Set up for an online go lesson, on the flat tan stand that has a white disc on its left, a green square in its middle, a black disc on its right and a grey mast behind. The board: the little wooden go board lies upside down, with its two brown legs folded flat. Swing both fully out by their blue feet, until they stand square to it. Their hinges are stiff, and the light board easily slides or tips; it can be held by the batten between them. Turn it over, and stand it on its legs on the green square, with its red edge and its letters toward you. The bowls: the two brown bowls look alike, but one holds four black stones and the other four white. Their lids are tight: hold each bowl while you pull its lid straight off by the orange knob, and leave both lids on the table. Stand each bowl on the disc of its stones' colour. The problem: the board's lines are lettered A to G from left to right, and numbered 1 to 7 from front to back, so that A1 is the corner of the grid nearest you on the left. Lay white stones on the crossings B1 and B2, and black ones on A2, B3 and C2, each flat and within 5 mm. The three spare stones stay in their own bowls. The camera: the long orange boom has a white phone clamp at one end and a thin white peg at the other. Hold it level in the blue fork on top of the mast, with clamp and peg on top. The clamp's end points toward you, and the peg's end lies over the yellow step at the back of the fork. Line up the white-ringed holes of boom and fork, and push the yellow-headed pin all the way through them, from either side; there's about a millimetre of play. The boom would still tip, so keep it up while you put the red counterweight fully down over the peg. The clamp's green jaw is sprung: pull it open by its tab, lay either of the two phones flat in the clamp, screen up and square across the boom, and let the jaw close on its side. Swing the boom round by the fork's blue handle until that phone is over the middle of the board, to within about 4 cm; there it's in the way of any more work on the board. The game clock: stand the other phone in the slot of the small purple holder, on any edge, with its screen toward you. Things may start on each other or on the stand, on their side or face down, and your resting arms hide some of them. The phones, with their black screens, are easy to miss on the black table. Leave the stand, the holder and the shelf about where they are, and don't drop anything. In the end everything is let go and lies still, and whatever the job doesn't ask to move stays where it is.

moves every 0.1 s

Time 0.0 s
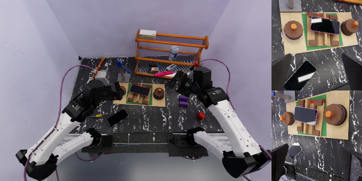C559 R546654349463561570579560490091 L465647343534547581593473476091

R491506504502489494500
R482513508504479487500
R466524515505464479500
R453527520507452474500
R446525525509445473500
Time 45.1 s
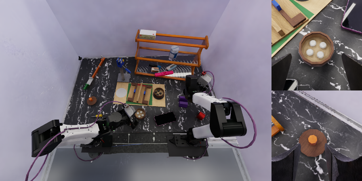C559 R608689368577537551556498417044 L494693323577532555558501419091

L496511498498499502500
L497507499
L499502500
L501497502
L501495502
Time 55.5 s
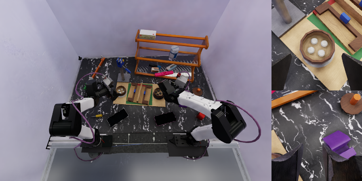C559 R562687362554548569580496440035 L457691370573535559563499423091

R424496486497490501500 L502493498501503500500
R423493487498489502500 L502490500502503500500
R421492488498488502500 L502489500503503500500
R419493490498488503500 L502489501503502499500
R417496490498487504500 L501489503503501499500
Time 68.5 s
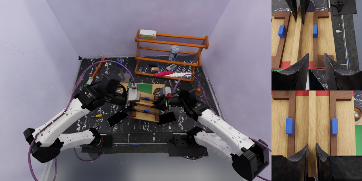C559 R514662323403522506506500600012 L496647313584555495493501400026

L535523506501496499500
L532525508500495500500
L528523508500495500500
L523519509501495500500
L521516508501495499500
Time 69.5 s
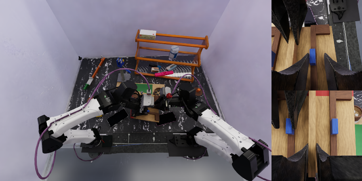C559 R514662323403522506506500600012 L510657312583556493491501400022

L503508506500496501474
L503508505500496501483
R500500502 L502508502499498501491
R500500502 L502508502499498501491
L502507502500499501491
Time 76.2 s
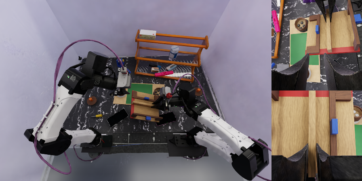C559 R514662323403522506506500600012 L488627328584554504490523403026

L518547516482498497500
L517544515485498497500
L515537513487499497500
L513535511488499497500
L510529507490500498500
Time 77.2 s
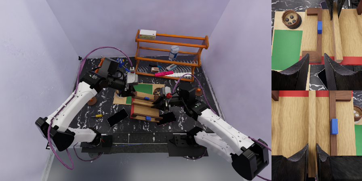C559 R514662323403522506506500600012 L494645335584555500497505400026

L502509495495502499500
L502509495495503499500
L501508495495502499500
L501505497497502499500
L500503498
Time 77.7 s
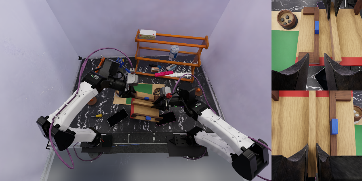C559 R514662323403522506506500600012 L494647334584554496495500400026

hold
hold
hold
hold
L510504504502499500500
L521508507503497499500
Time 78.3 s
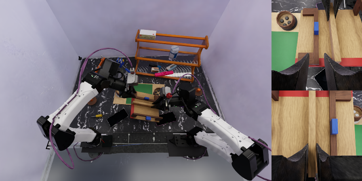C559 R514662323403522506506500600012 L494647334585553495495500400026

L530514505502498499500
L535518504502498500500
L531517504502497501500
L527514505502496501500
L522511505502496501500
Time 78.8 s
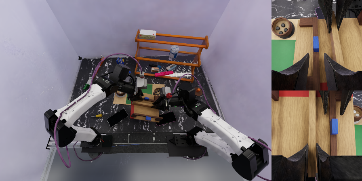C559 R514662323403522505506500600012 L505655333585553494493500400026

L520509504502496501500
L518511501501498501500
L516513499500498502500
L511511500500498502500
L506509500500497503500
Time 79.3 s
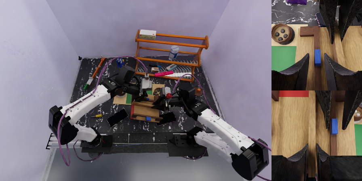C559 R514662323403522505505501600012 L511657333585552494492500400026

R500498501 L502506501500497503474
R500498501 L501506500500497503474
R500498501 L501505500500498503483
R500498500 L500505501501498503491
R500498499 L500504501501498503491
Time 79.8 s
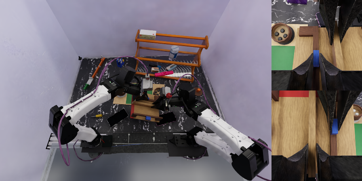C559 R514663324403522506507501600012 L512658333585552495494500400010

R500498499 L500504500501499503491
R500498499 L500501502492496503491
R500497499 L501499504484493503491
R499497499 L502494502466488503491
R499496500 L501489499450483504491
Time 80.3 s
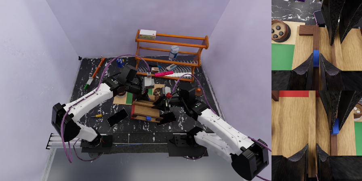C559 R515663323403523506507503600012 L512659333584554493497492400010

R498495500503499501490 L502485501443481503491
R498494501503499501490 L502484504442480502491
R498494501504500501490 L502484506444481502491
R498494502504500501490 L502484508445481502491
R498494503504500501490 L502485510445481502491
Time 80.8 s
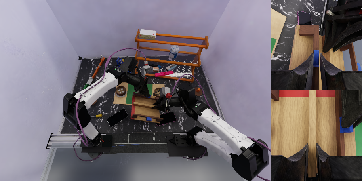C559 R515664322403524505506504600012 L514655338585548480520434428010

R498494503504500501490 L503486512446481501491
R498494504504501501490 L502487515447481501491
R499494504504501501490 L502489517448482501491
R499494505504501501490 L502491516453483501491
R499495505503501501490 L501493515458485501491
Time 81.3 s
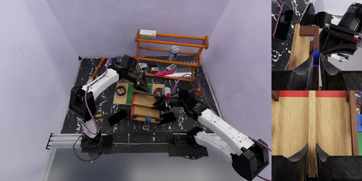C559 R514663322403523505506502600012 L514655345589537476533408481010

R499496504 L500497511468489501491
R500498503 L499501506475492501491
L500502503483496500491
L500501500488498500491
L500500500491498500491
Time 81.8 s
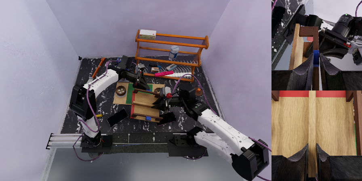C559 R514662323403522506507501600012 L514655348591533476534406501010

L499500499491499501491
L499500498492499501517
L499500498492499501517
L499500498493500501515
R501505497 L499500498497501500500
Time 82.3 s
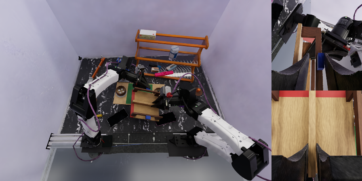C559 R514661324403521507506498600012 L514655348591532476535407509026

R501506496 L498500498
R501506496 L498500498
R501505496 L498499499
R501505497
R501505498
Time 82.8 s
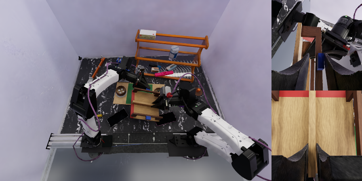C559 R514661324402521505505499600012 L514655347591532474536407510026

R501505498
R501505499
R502505500
R502505500
R502505500 L500498501
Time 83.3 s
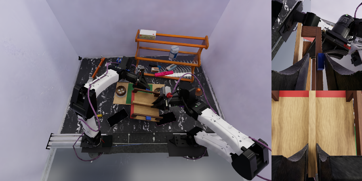C559 R514661323402521505505499600012 L514655347591532474535407509026

R501505500 L500499501
R501505500
R501505500
R501505500
R501504500 L501498501
R501503499 L501498501
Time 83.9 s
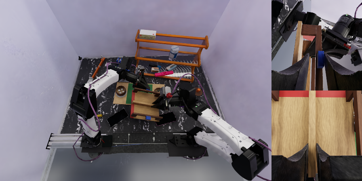C559 R514661324403522506506499600012 L513655347591532474536407509026

R500502498 L501498501
R500502498 L501498502
R500502498 L501498502
R500502498 L501498501
R500502498 L501498501
R500501498 L501498501
L500498501
L500498501
L500498501
L491497507499500500500
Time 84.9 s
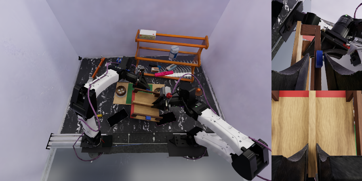C559 R514662324403522506506500600012 L514655347591533474536407509026

L482496513497501501500
L482482518497501501500
L483471520496500501500
L491459510495501501500
L497451502495501500500
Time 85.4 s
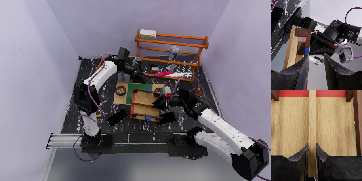C559 R514662324403522506506500600012 L511646357591534478537407507026

L500450498494501500500
L500453497493501501500
L499456498493501502510
L497460497493500502510
L488462492496499501508
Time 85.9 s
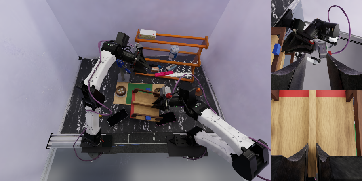C559 R514662324403522506506500600012 L512625361592533480534406502035

L479462488500497500500
L469472483503496499500
L464482481506495499500
L463497475506495499500
L466502473510496498500
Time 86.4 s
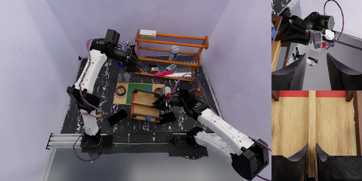C559 R514662323403522506506500600012 L502619356593534486534406505036

L469513473512498498500
L471522476512498498500
L472536478511499498500
L473545477510499498500
L473552475510500498500
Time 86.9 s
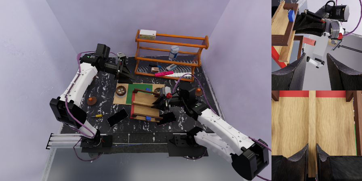C559 R514662323403522506506500600012 L490632346593535492535406501036

L473556474510501498500
L475553475509501497500
L477548477507501497500
L483535481505501497500
L488524483503501497500
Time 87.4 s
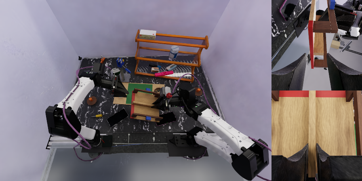C559 R514662323403522506506500600012 L481652338593537495537407501036

L493511488503502496500
L496503490503502496500
L498498492503502496500
L499497492502502496500
L499497492501502496500
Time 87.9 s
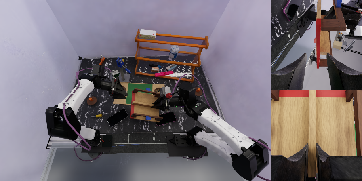C559 R514662323403522506506500600012 L480655337593537496537407498036

L499497492500502496500
L499497493500501496500
L499498494
L500499496
hold
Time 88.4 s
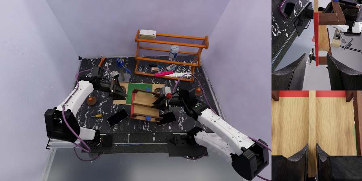C559 R514662323403522506506500600012 L480654335594534495534406498036

hold
hold
hold
L513503507500498501500
L525505512500497500500
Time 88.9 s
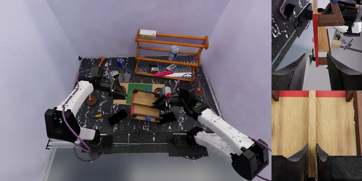C559 R514662323403522506506500600012 L480654335594533496533406497036

L533508509500497500500
L536509505
L529509503501498502500
L522509502501498503500
L514506505502497503500
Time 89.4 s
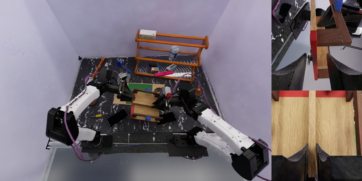C559 R514662323403522506506500600012 L491657334595531492531405498036

L508506506501496503500
L504505507501496503500
L503504506501497503500
L502504505501497503500
L502504504501497503500
